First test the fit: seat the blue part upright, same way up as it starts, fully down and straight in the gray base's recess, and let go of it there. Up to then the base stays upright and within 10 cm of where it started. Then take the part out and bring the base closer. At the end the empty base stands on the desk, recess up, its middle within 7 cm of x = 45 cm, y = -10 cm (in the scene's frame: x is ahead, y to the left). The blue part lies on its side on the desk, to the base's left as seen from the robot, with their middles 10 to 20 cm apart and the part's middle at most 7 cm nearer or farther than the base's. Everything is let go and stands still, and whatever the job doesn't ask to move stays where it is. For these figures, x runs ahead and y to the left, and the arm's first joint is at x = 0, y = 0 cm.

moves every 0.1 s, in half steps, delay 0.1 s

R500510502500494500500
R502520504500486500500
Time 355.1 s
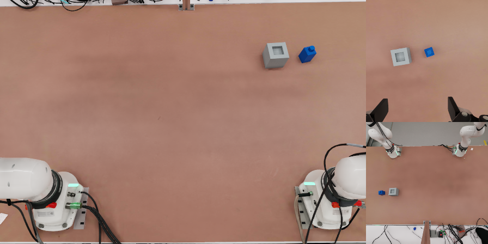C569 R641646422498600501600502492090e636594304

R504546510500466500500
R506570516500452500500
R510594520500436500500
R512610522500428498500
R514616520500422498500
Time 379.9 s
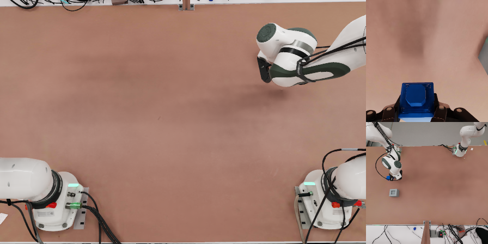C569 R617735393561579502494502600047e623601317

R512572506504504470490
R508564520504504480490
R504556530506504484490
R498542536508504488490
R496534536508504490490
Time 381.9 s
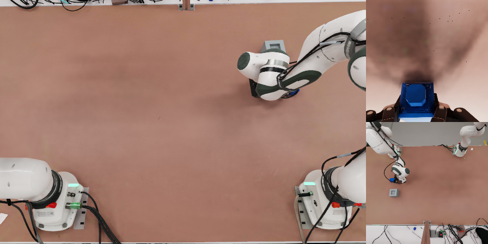C569 R619757392573568502496501600047e615615334

hold
hold
hold
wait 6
R502500496500500502528
R502498496500500502528
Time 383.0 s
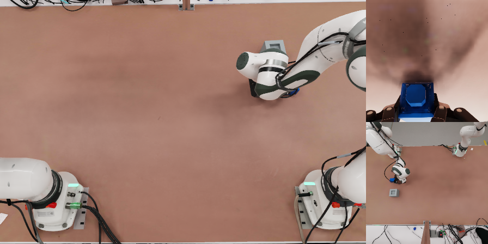C569 R619757392574567502496500600047e614616335

R502498496500500502528
R502496498500500502521
R500478500500498502507
R500460502
R500420502
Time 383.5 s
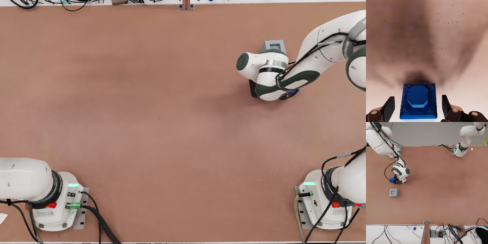C569 R619757392574567502496501600075e615615334

R500380502
R498338508498500506500
R496312510496500512500
R486350544494502530494
R480398578494502548494
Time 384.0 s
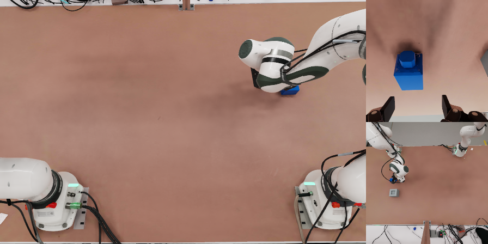C569 R617739397572569505495498600075e618608327

R472448608492502560489
R465482630492502566495
R459496644492502568490
R451502650492500568495
R445506656492500570490
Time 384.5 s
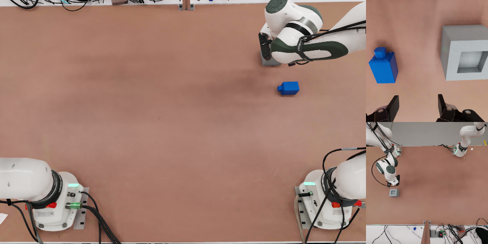C569 R614729417544590503496499600061e626604324

R439506658494498570495
R443514644494498562492
R447518630496498556500
R454528592496498540500
R460530560498498528500
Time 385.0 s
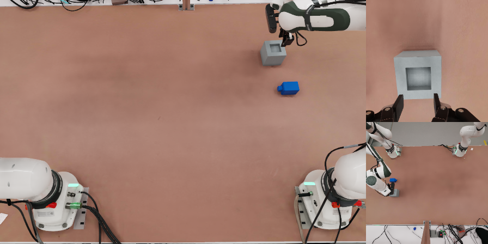C569 R609732441511599500496500600050e633614336

R466520534498498518500
R468502520500498514500
R474488514500498512500
R478480512500498512500
R480480510500498512500
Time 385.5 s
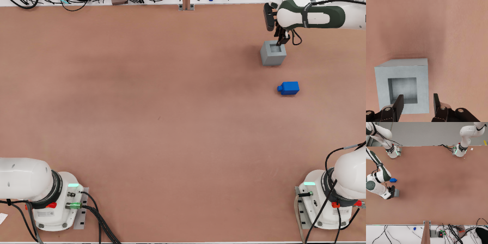C569 R606738445505600500497500600050e635620342

R482480508500498510500
R486484506500498508500
R492490502
R498494498
R502498496
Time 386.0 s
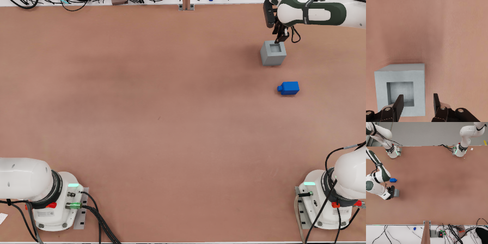C569 R604736447501600500496500600050e635620342

R502500496
R502500496
R500500496
R500500496
R500500496
R502500496
R502500496
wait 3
R500510500
R502520500
R502538500
R504556502
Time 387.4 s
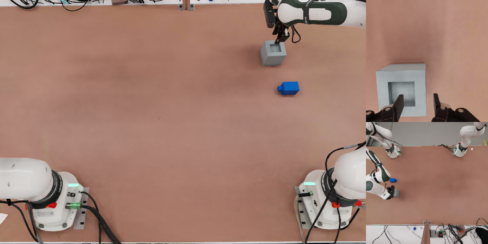C569 R604736446500600499495501600050e635620342

R504558508
R504556514
R504540516
R504526518
R504514518
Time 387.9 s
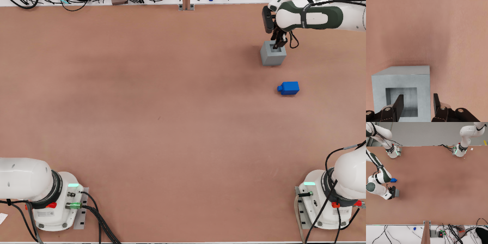C569 R604743445499600497496503600050e635622344

R504508518506500498500
R504508518506500498500
R504508518506500498500
R504508516
R504510512
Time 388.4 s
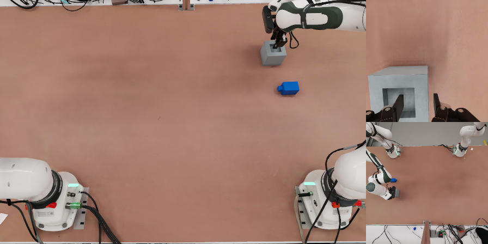C569 R604744446499600499496501600050e635623344

R502508508
R500506506
R500502504
R500498504
R500496502
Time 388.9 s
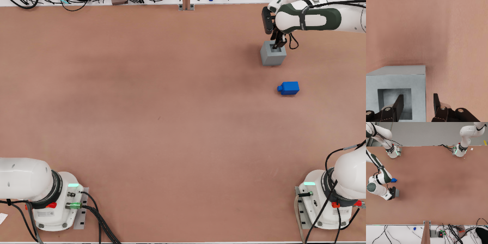C569 R605745446500600500495500600050e635623345

hold
hold
hold
hold
R502500498498500498460
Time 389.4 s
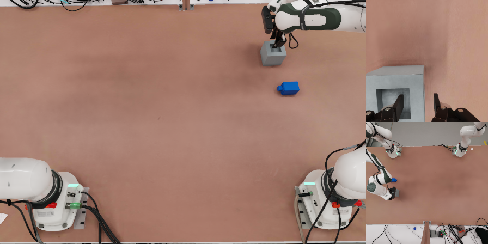C569 R604745447500600500496500600050e635623345

R502502498498500498460
R500502498498500500460
R500500498498500500468
R500500498498500500479
R500500498498500500479
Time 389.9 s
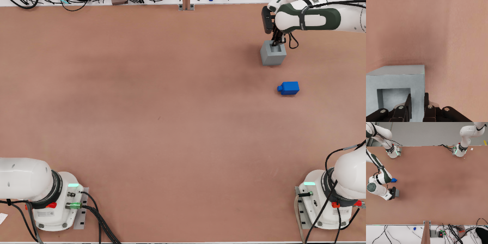C569 R605745447500600500496500600022e635623345

R500500498500500500479
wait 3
R500484498
R500468498
R532444488500502500490
R564422476500506500490
R612428454500508500490
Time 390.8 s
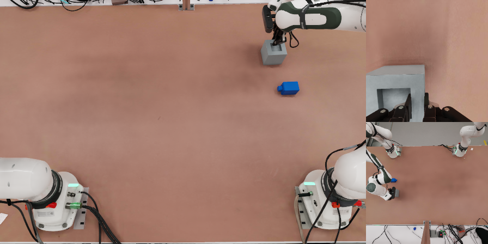C569 R606743447501600500497500600022e636623344

R650444435500512502490
R668466407498512504490
R666480391498512506490
R647484371502512508490
R629484357504512506490
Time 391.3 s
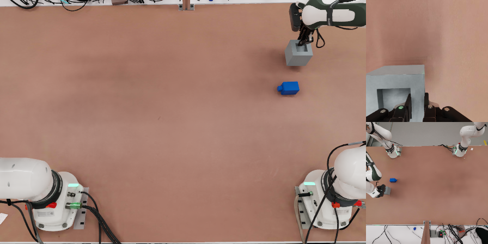C569 R634737439503600498505502600022e643613335

R607482336504514506490
R593478322504514504490
R577482326506512504490
R567488336506510504490
R543504378506508504490
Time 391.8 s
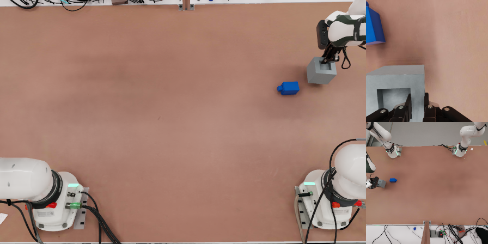C569 R654737417502600497513503599022e647603321

R524520416506506504490
R506522456506502504490
R498520478506500504490
R498516490506500504490
R500516496506500504490
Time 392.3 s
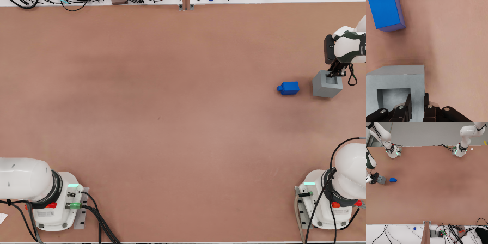C569 R660741401502600497516503599022e646599314

R500516498506500504490
R502518498506500502490
R502512498506500502490
R502508498
R504502496
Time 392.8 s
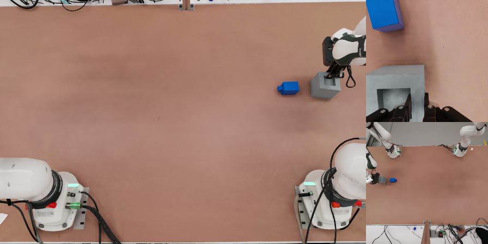C569 R660744401501600497516502599022e647600316

R502500496
R502500496
R502500496
R502500494
R502500492
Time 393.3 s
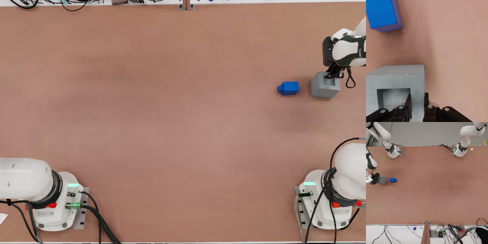C569 R660744402501600499516501599022e647600316

R502500492
R502500492
R502500492
R502500492
R502500492
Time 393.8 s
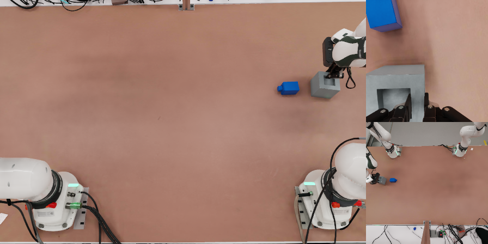C569 R660744402501600500516500599022e647600315

R500500492
R500498494
R500498494
R498498500498502502527
R498498504498502502527
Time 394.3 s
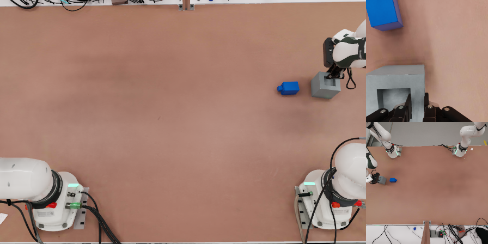C569 R660744401501600500516500599022e647600315

R498498504498500500527
R496496506498500500517
R496480508
R498466508
R498436504
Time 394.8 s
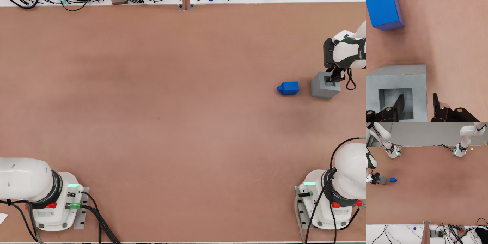C569 R660745401500600500516500599048e647599314

R498410502
R498372504500500500524
R496346506500500498524
R494344508500498498537
R492354508500498498523
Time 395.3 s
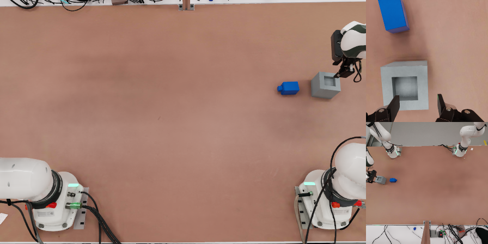C569 R661730400500600499517501599067e643595306

R492388508500500500518
R492420510500500500509
R492454512500500500505
R492474514
R492484514
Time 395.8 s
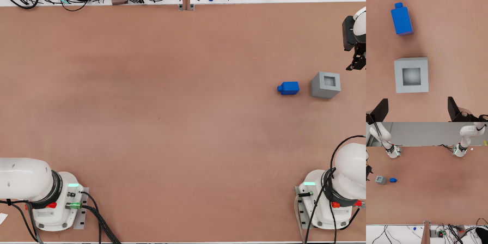C569 R661714399501600500516500599090e637592295

R492486514
R492486514
R492486514
R496490512
R498494508
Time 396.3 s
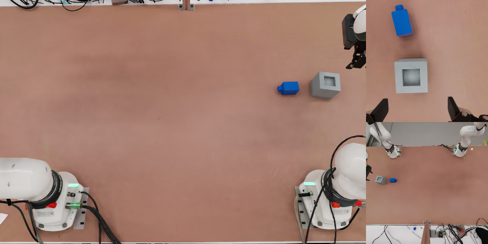C569 R660712400501600500516500599090e637592295

R502500504
R502504502
R502506500
R500506502
R500506502
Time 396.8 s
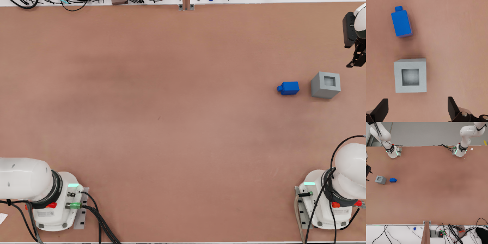C569 R660711401501600500516500599090e637592295

R500504502
hold
hold
hold
hold
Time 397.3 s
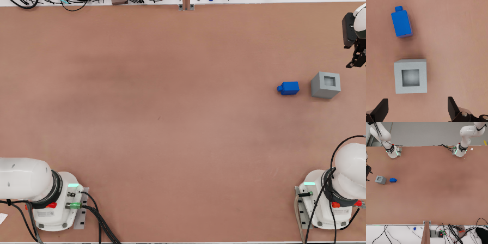C569 R660712401500600499516501599090e637592296

hold
hold
hold
hold
hold
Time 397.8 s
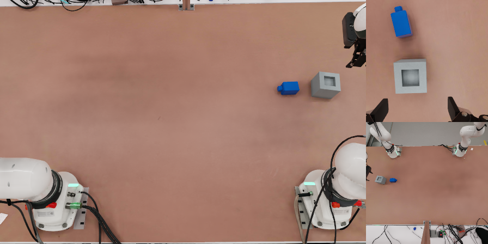C569 R660712401501600499516500599090e637592296

hold
hold
hold
hold
hold
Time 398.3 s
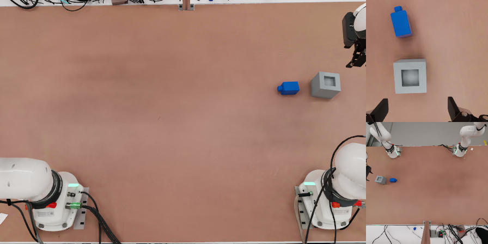C569 R660712401501600500516500599090e637592296

done
